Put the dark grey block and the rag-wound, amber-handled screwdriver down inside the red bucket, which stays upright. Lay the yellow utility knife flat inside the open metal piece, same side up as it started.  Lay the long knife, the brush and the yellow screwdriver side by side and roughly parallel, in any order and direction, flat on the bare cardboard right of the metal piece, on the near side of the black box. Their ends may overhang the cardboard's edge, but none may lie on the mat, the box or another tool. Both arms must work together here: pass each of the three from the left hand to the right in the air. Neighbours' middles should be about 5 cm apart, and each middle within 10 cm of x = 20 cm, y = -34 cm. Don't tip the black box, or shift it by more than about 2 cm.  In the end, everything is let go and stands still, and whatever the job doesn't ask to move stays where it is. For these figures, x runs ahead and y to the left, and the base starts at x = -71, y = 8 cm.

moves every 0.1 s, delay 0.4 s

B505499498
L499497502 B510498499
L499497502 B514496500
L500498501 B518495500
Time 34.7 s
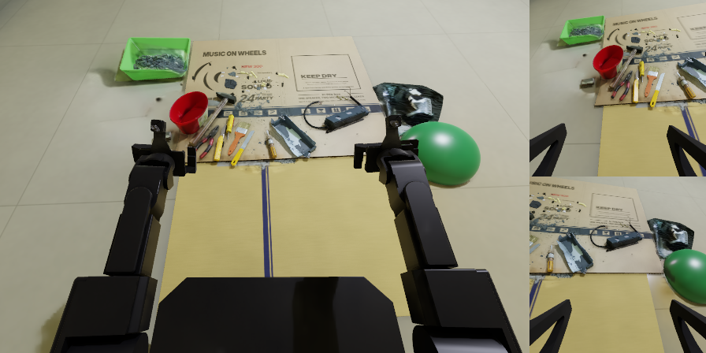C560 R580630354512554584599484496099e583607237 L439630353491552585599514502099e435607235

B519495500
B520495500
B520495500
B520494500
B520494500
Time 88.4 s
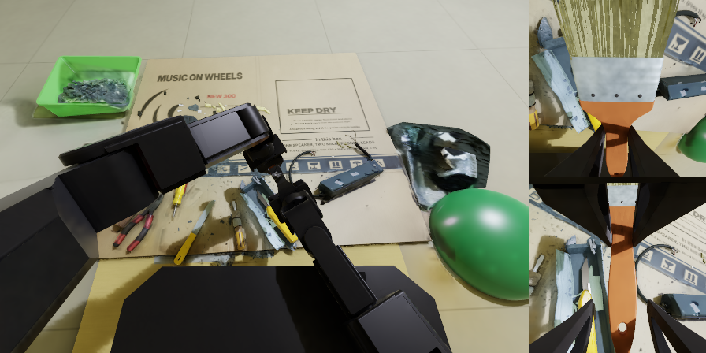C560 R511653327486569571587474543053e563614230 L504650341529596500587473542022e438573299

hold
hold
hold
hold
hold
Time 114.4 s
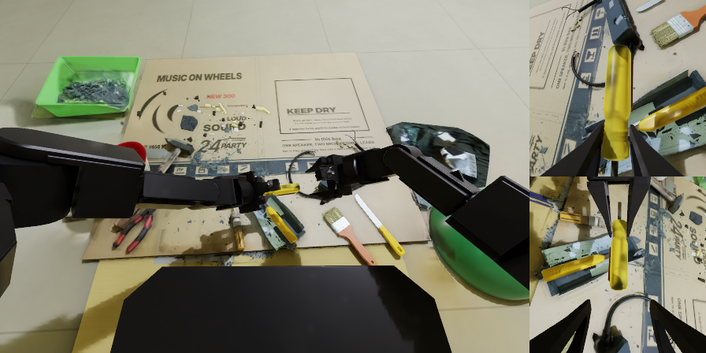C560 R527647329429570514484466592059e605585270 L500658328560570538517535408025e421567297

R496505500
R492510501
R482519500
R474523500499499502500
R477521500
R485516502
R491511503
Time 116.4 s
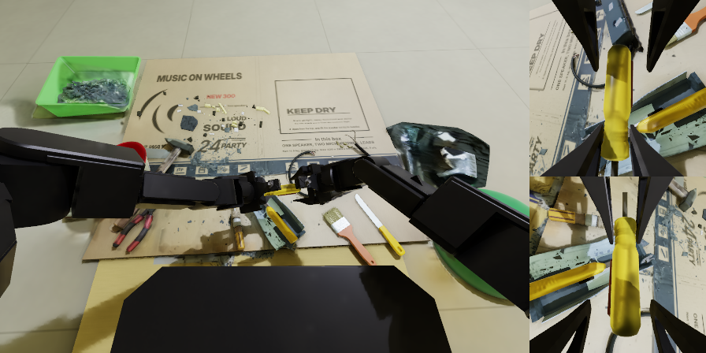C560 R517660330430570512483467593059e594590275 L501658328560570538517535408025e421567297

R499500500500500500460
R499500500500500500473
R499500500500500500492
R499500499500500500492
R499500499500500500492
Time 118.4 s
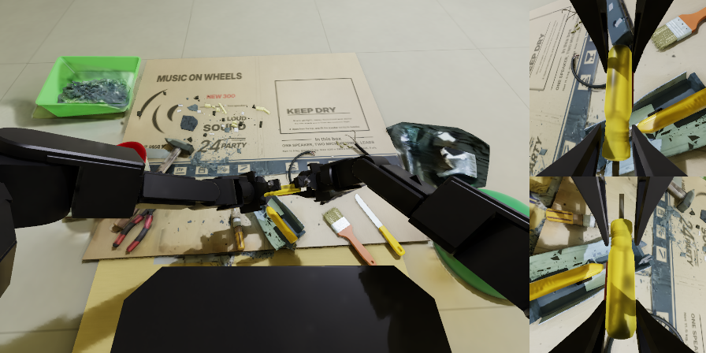C560 R516659331430570513484466593027e594590275 L501658328561570538517535408035e421567297

hold
L496496497
L492491494
R506501499499503501490 L482486488497495500500
R511501498498506501490 L471485486494489501500
R527502495496513501490 L476493488490481500514
R539504490494518502490 L487504490487476499514
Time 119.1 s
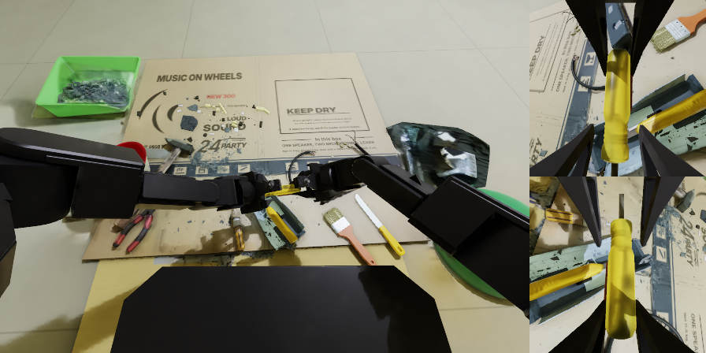C560 R516659331430570513484466593027e594590274 L501657327561570537517535408043e420567297

R555507488493522502490 L493512490486474499508
R560507489493524502490 L494517483485475499500
R558504490494525502490 L494515487486475500500
R556503490494525502490 L495513491487475500500
R556503487494524502490 L496512491487475499500
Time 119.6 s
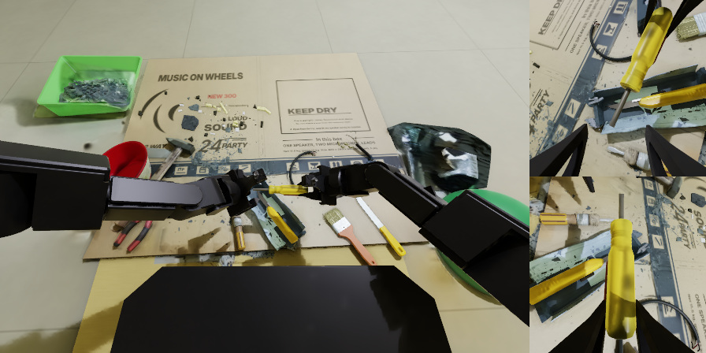C560 R522659330430569520498471596027e598592268 L489653326548575545542526413056e410566292

R557504485494524502490 L495514490486474499500
R558505480493524502490 L495514491486474500500
R557507476493524502490 L495515492487474500500
R553509468494521501490 L493516493487474500500
R548510462495519501490 L487519493486473502500
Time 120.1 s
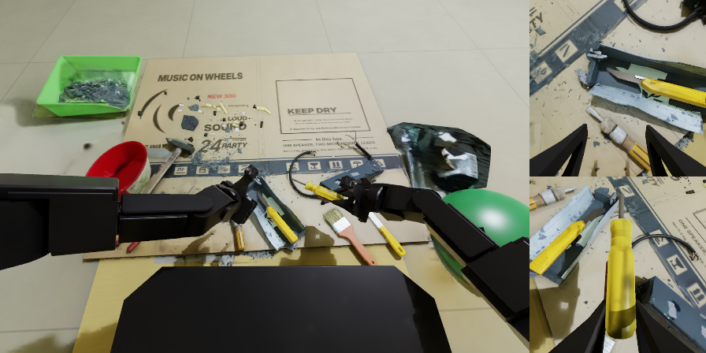C560 R547662326441570540541484590027e608595247 L483661322525587542579507439056e411575286

R539511459495516501490 L485519495487473502500
R532512460496512500490 L488518495487474501500
R524512472498508500490 L489516495488478502500
R519513481498506500490 L490514496491482502500
R515512492499504499490 L493512496494487501500
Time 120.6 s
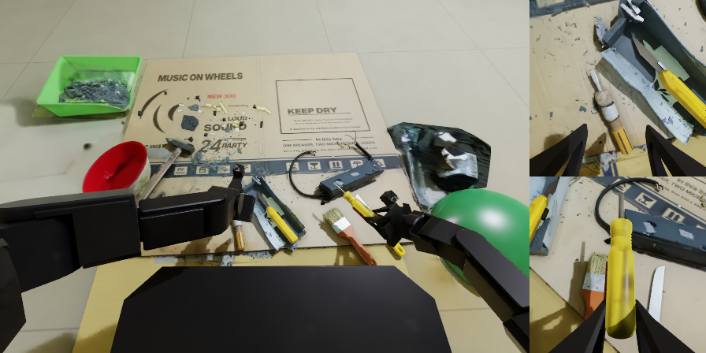C560 R573668311457573553576498565027e614593224 L478667317506596526599497487056e416584281

R510512495 L495511495495491501500
R507508495 L496509495496495501500
R504504497 L498506497498498500500
R503502499 L499505496
R502501499 L498505496
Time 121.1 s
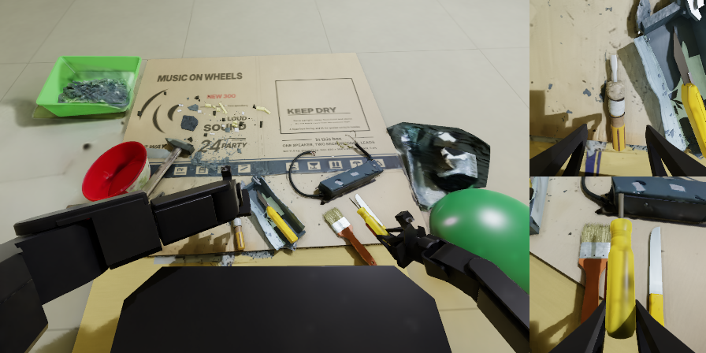C560 R581673302463574556583500555027e614592215 L474671317499599512598498518056e420589279

R502501499 L498505495
R502501499 L498505497
R502501499 L499503498
R502501499
hold
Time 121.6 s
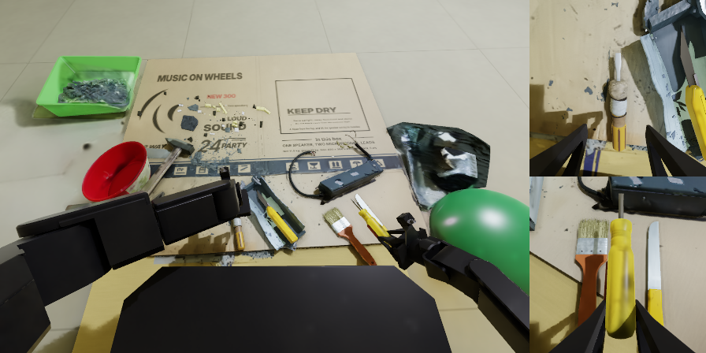C560 R582674301463574556584500555027e614592215 L474672316499599511598499520056e421589278

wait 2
R501508500 L502509499
R502515501 L504517499
R504523501 L503528497499499501500
R500526506 L501535497
R497521510 L497531498499498502500
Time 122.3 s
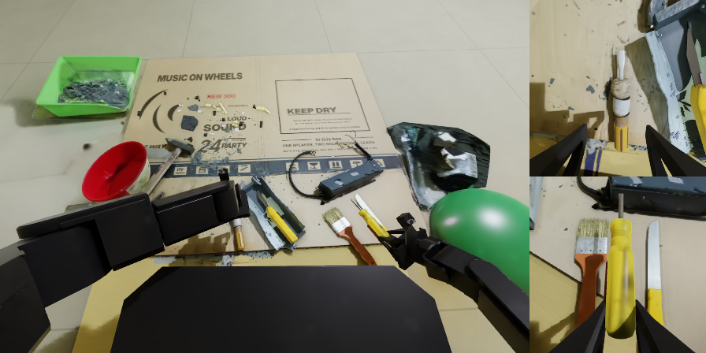C560 R582675301463574556584500555027e614592215 L473673316499599510598499521056e421590278

R497516508 L493524498499498503500
R498512506 L494517501
R497509507 L496513502
R496505509 L497509501
R495502509 L497506500
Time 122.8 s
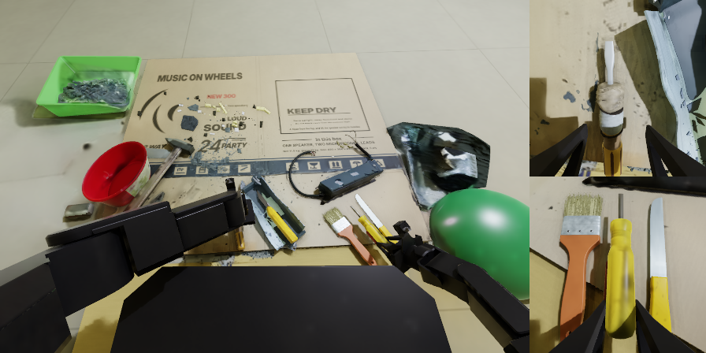C560 R585685299465575556584499554027e612595219 L476685314499600509598499521056e428594276

R495500508 L497504500
R495499509 L499502500
R495498510
R495498510
R496498507
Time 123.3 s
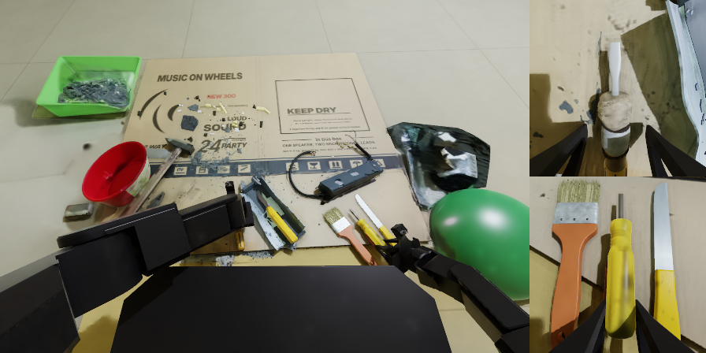C560 R585689299465576555584500554027e610596221 L475690315498600509598500522056e431595276

R498500503
hold
hold
hold
hold
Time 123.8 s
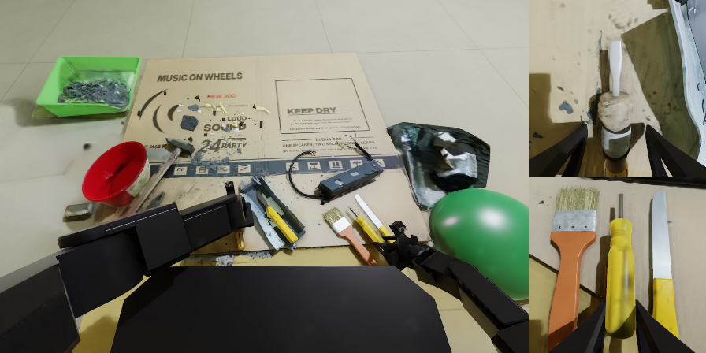C560 R584689301465575556584500554027e610596222 L475690315498600509598500522056e431595276

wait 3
R500500499500499500518 L500501500500500500460
R500500500500499500518 L500501501500500500460
R501501500499500500513 L500500500500500500472
L500500500500500499490
L500500501500500499490
R501501499 L500500500500500500490
R501501498
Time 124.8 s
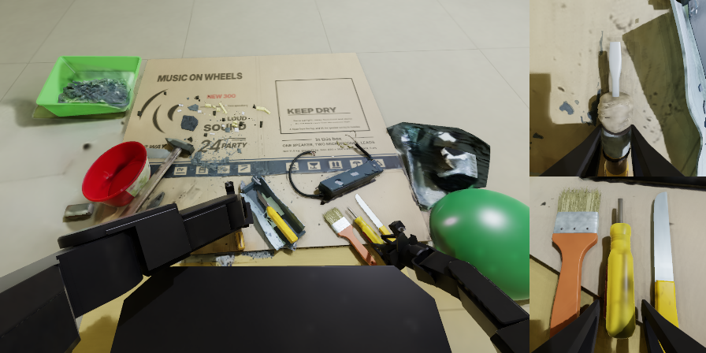C560 R584689301464575556584500554042e610596223 L475690315497600509598501522026e431596276

R501498499 L500497500
R501496499 L500494500
R501483499 L501479502
R499472499 L502464504500503499490
R507456497 L492455524502513497490
R514449494 L484451546504522496490
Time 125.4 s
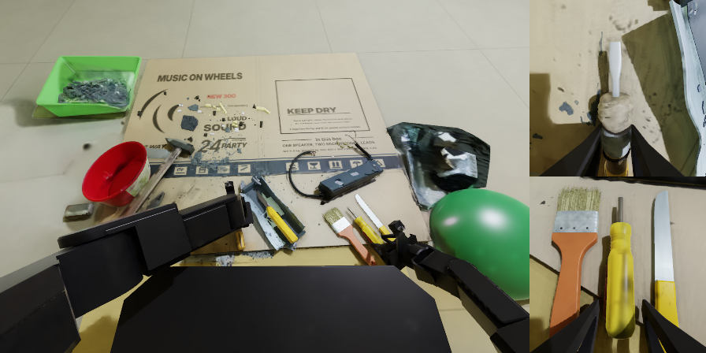C560 R584689301464575555584500555043e610596223 L475690315498600509598500522026e431596276

R521444495 L471449561506524498490
R524444497503498499500 L469453556505524499490
R523455496 L474464541503520500490
R519464495 L479472532502516500490
R511477495 L484482524502510501490
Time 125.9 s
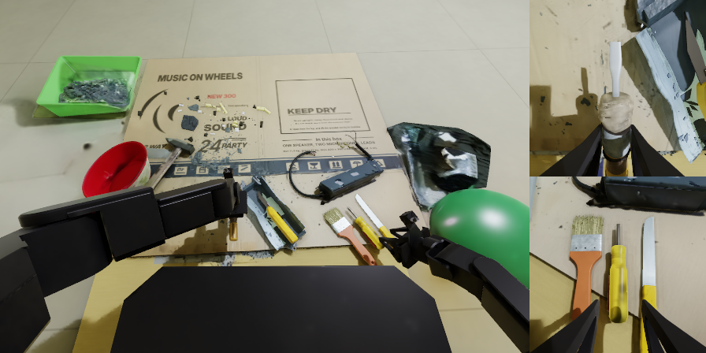C560 R585672302464576555584502554043e616590215 L472674321504600506600496503026e421586282

R508485495 L483488519502505502490
R505493495 L486495510
R503498494 L489498507
R503500494 L492499505
R502500494 L494498505
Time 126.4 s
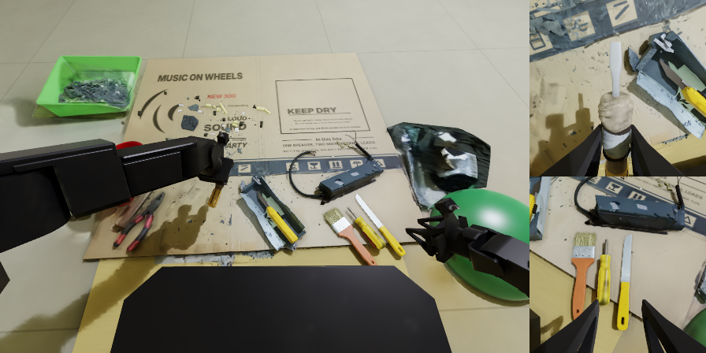C560 R594654302464574556584499555043e624580210 L464660337510599508596492473026e412570291

R502500494 L494498505
R502500494 L494498505
R502500496 L495498505
R502499499 L495499503
L497500501
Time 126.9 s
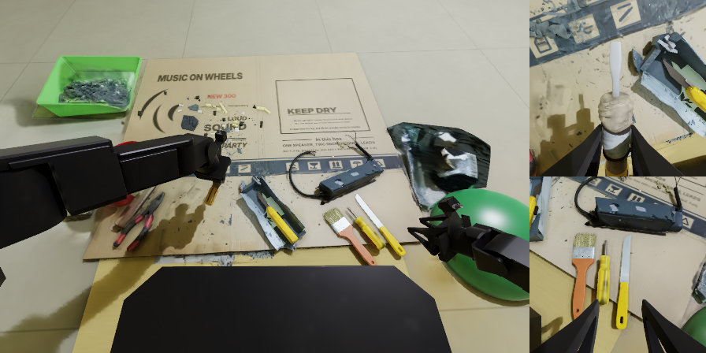C560 R594653302464574556583499555043e625579209 L463659338510599508596493472026e411568291

hold
hold
hold
hold
hold
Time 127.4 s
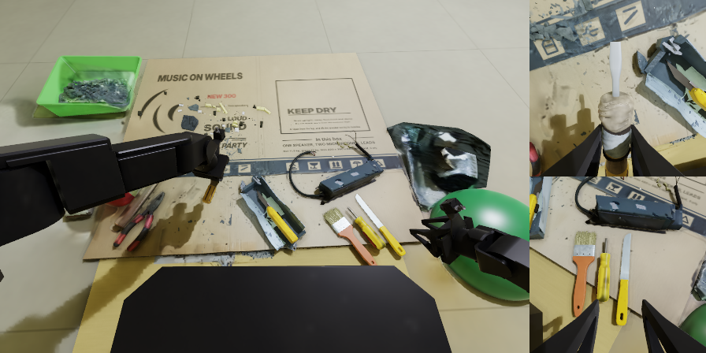C560 R595653301464575556583499555043e626578209 L461659339509599508596494472026e411568291

B502505500
B502510500
B503514500
B504518500
B504520500
B504520500
B504520500
B504520500
B504520500
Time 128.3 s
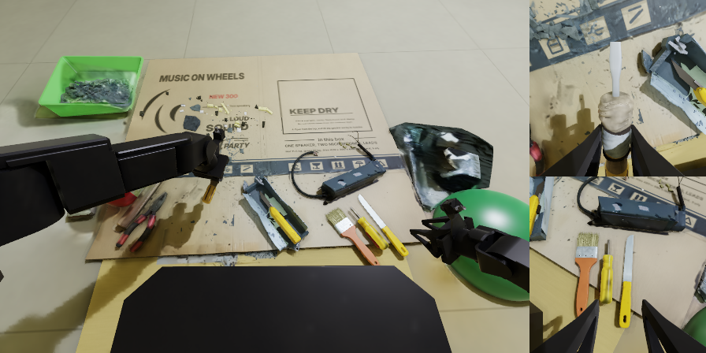C560 R597648298464575556584499554043e627573206 L463653338509599508595494471026e413562291

B504520500
B504520500
B504520500
B504520500
B504520500
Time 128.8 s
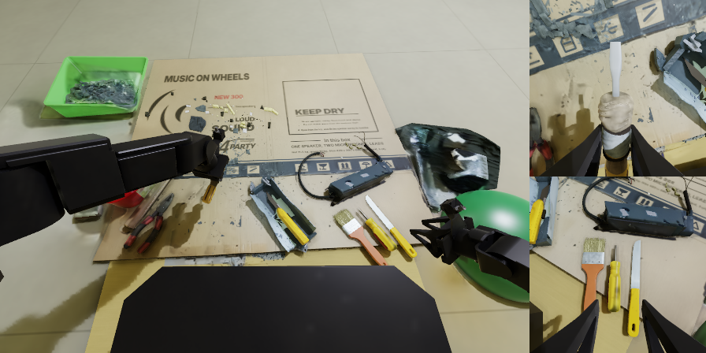C560 R596649299464575556584499555043e627575207 L463655338509599508596494471026e412564291

B504520500
B504520500
B504520500
B504520500
B504520500
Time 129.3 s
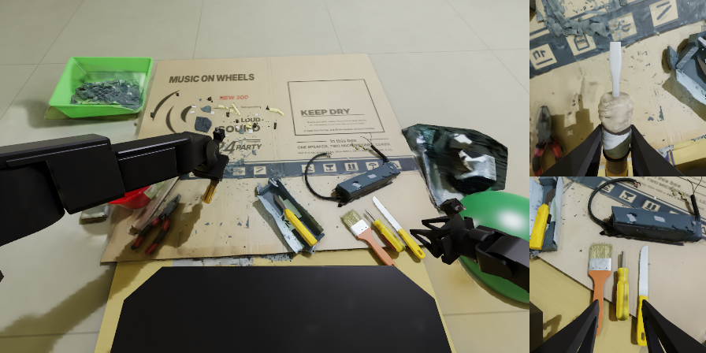C559 R598645297464575556583499555043e629570205 L464651335509599508596494472026e414560287

B504520500
B504520500
B503520500
B503519500
B503519500
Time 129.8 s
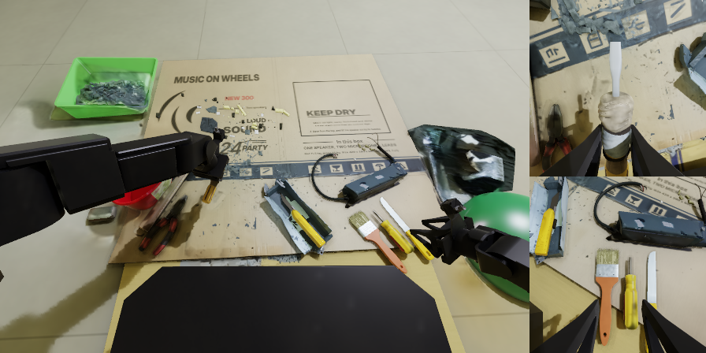C560 R597650295464575556584499554043e627576202 L464656335509599508595494471026e413565288

B504519500
B504520500
B504520500
B504520500
B504520500
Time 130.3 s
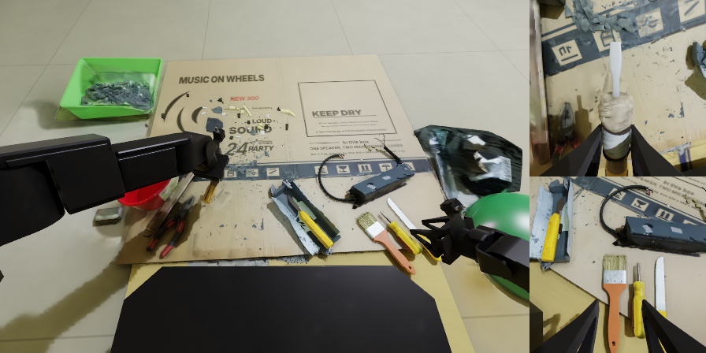C560 R598648299464575556583499555043e629573207 L464653337509599508596494472026e414562289

B504520500
B504520500
B504520500
B504520500
B504520500
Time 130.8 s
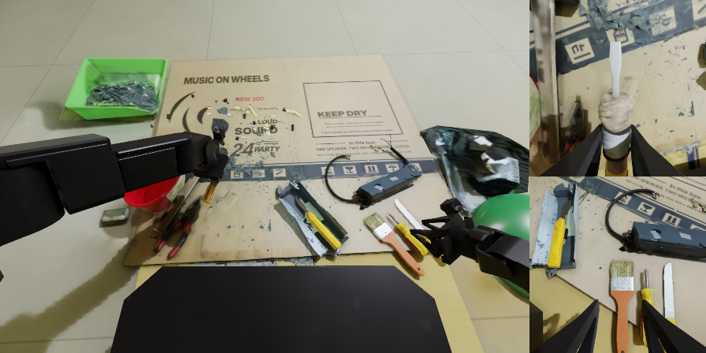C560 R595646298464575556584499555043e626572206 L462652337509599508596494471026e411561290

B504520500
B504520500
B504520500
B504520500
B504520500
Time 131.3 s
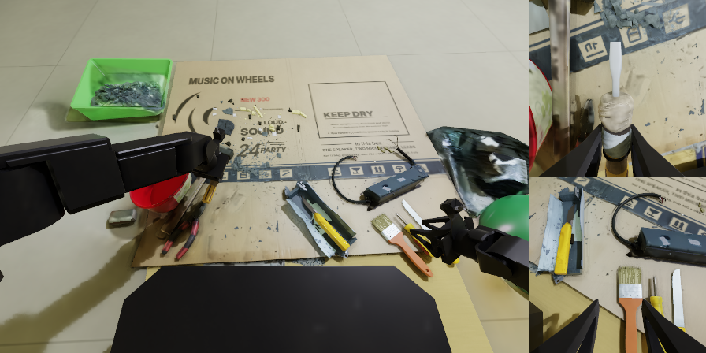C560 R599650297464575556584499554043e629575205 L466656337509599508595494471026e415565289

B504520500
B504520500
B504520500
B504520500
B504520500
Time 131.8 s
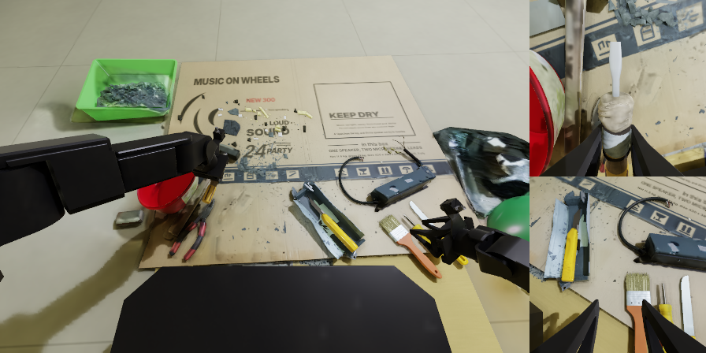C560 R597648300464575556584499555043e627573208 L463654339509599508595494471026e413563292

B504519500
B504519500
B504519500
B503520500
B503520500
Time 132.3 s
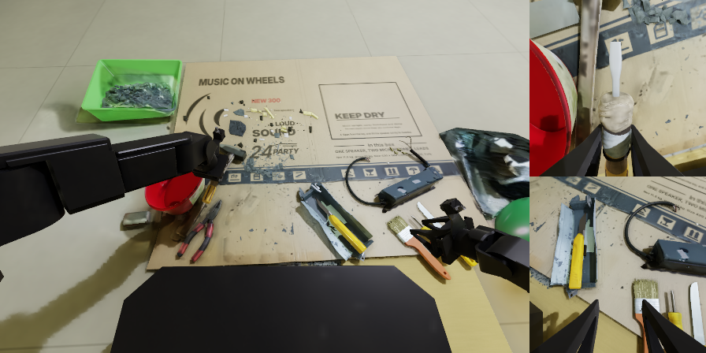C560 R596650297464575556584499555043e626575205 L462656337509599508596494471026e412565289

B503520500
B504520500
B504520500
B504520500
B504520500
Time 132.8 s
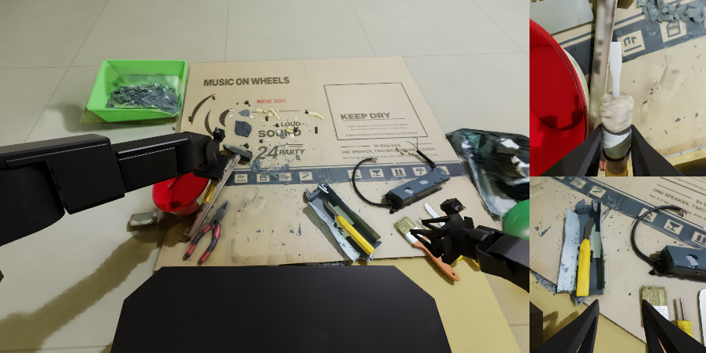C561 R595649293465575556584499554043e624575200 L462655334509599508595494470026e411564287

B504520500
B504520500
B504520500
B504520500
B504520500
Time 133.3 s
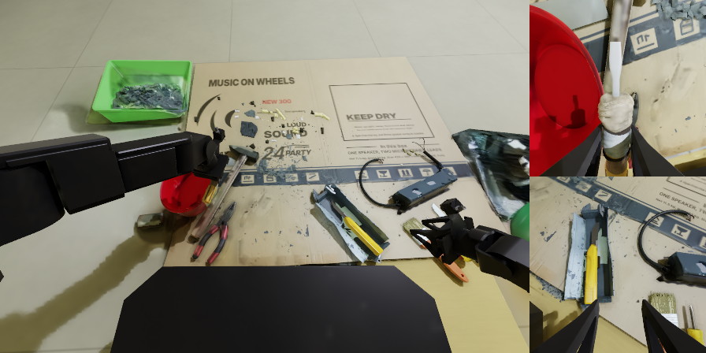C560 R597646299464575556584499554043e626572207 L463652339509599508595494471026e412561292

B504520500
B504520500
B504520500
B504519500
B504519500
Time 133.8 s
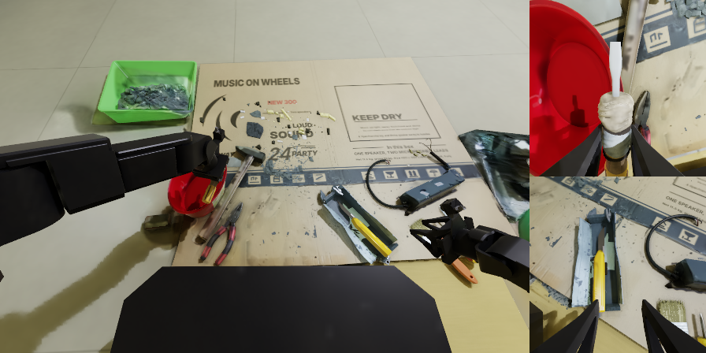C560 R598648299464575556584499554043e627574206 L465654339509599508595494470026e413563292

B504520500
B504520500
B503515500
B502510500
B502505500
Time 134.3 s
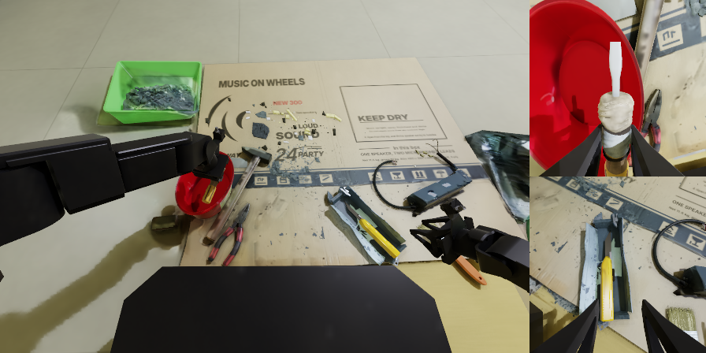C559 R596647297464575556583499555043e627572205 L462653335509599508596494472026e412562287

hold
hold
hold
L497506501
L494512502
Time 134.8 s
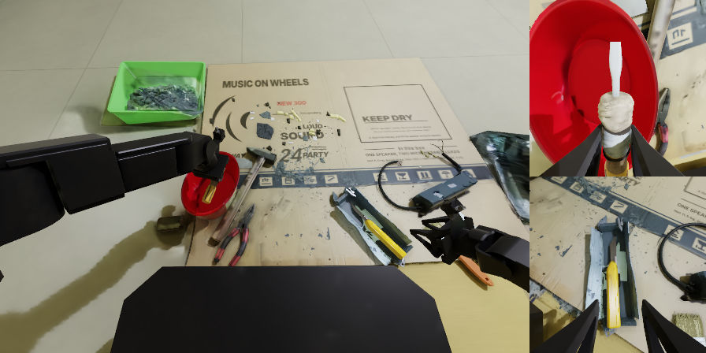C560 R595647297464575556584499555043e626573205 L462653336509599508596494471026e411562289

L488527502
L485540501
L491548497498498502490
L494552492497498502490
L495544493498498502490
L492537496498497502490
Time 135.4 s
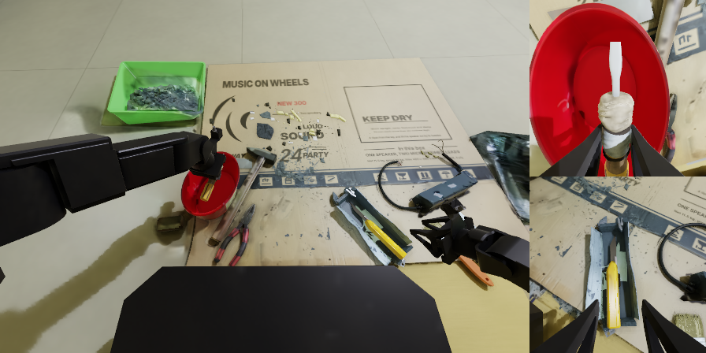C560 R595647297464575556584499555043e626573205 L459657340510599511595494470026e413563289

L492530496498498502490
L492527495499498503490
L495522494
L496519493
L496514494
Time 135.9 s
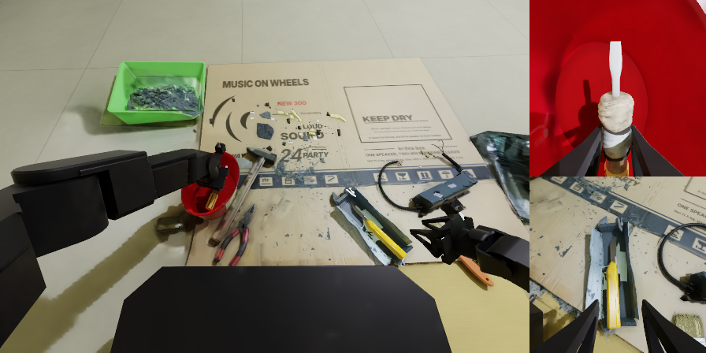C560 R595647297464575556584499555043e626573205 L459673340510599510595493470026e424571289

L497512494
L498509493
L499508493
L501507493
L500507493
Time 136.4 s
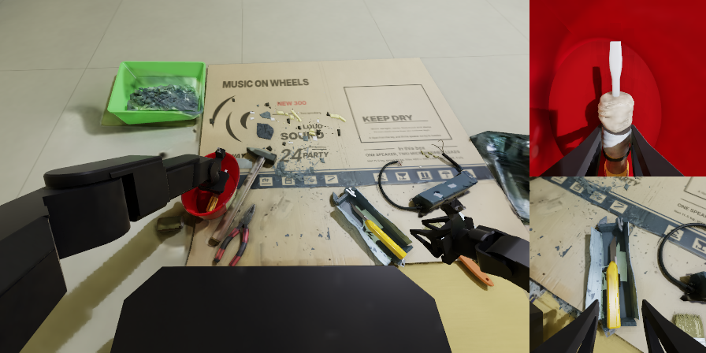C560 R596647297464575556584499555043e626573205 L458681340508599510596495471026e431574290

L501507493
L501507493
L500505495
L500503497
hold
hold
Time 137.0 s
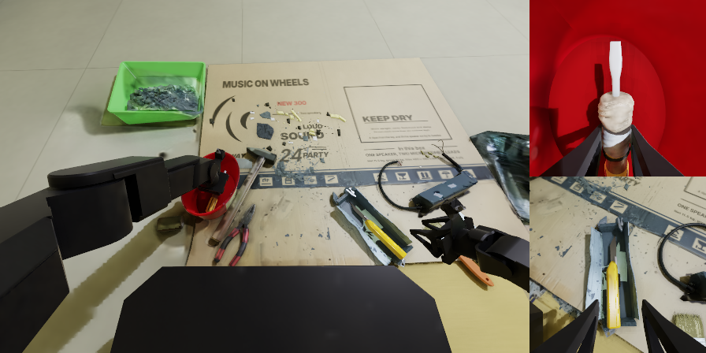C560 R596647297464575556584499555043e626573205 L457682339508599510596495472026e432575290

L499501500500500500514
L499501500500500500511
L500501500500500500508
hold
hold
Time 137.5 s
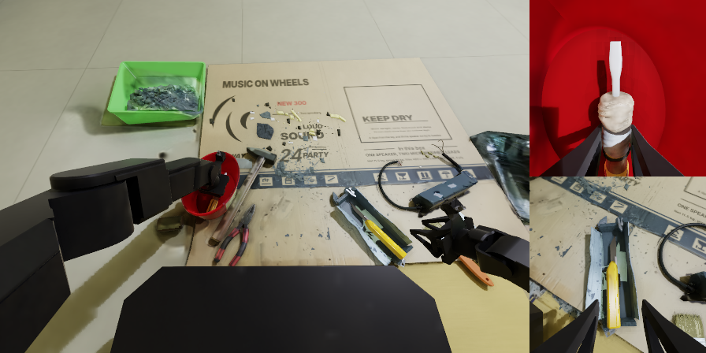C560 R596647297464575556584499555043e626573205 L458683338508599509596495472026e432575289

hold
L500497500
L500494500
L502479500
L503466501
L503452502501502497500
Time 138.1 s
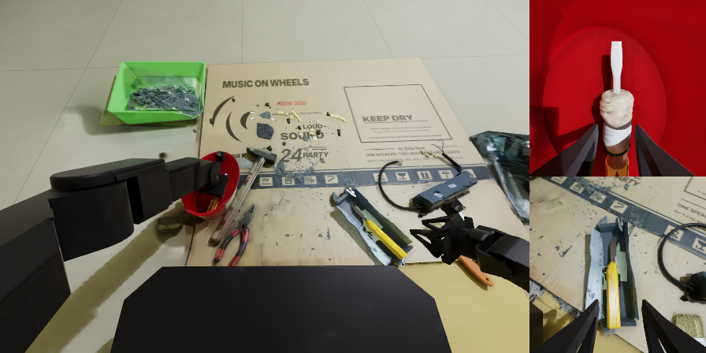C560 R596647297464575556584499555043e626573204 L457683338507599509596495472035e431575289

L508441507502502497500
L507436505503507495500
L502438499503511494500
L481455488505520495500
L467468482507528494500
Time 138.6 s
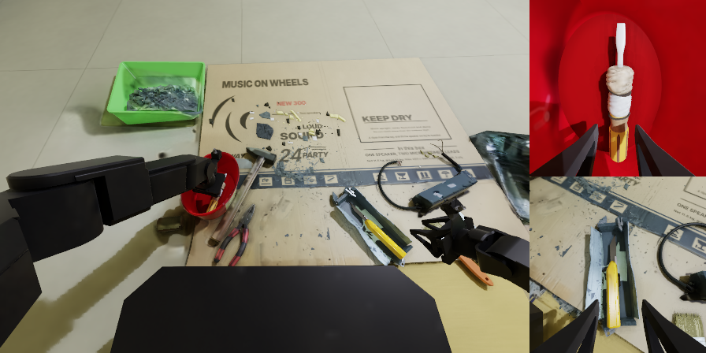C560 R595647297464575556584499555043e626573205 L455676335505600506596497473035e422572288

L456487473504528496500
L453495474505527497500
L456500478505526497540
L455504479505526497540
L449507482506525498535
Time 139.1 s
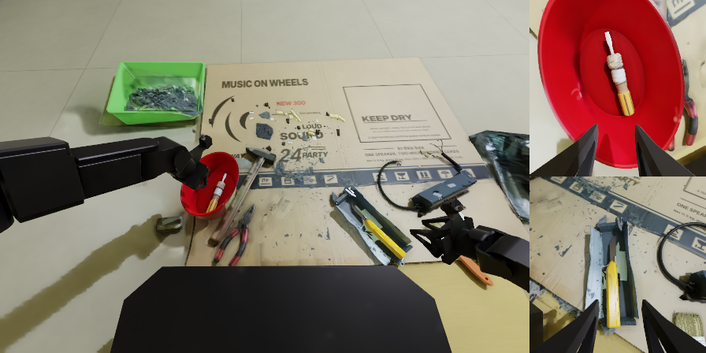C560 R595647297464575556584499555043e626573205 L450653332515598510585492447035e400557284

L444507482505524498516
L445512484505523499506
L449517486505522499500
L466525492503512500500
L479532498501502502500
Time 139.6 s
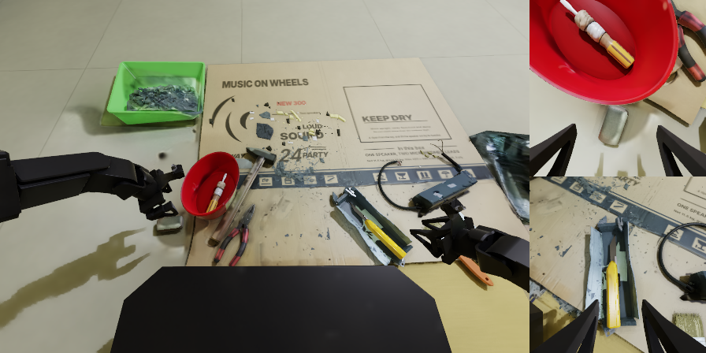C560 R595647297464575556584499555043e626573205 L429656316531595507538495407080e389549276

L496527502
L501522497
L497508500
L493502502
L496500501
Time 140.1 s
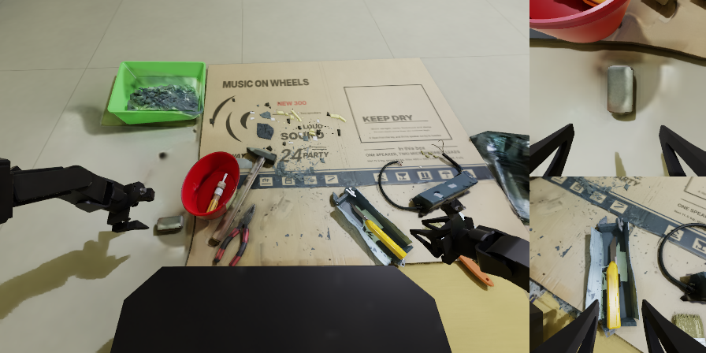C560 R595647297464575556584499555043e626573205 L412666311534594505512501401083e390550277

L496500500
L497500500
L498500500
hold
L500508501
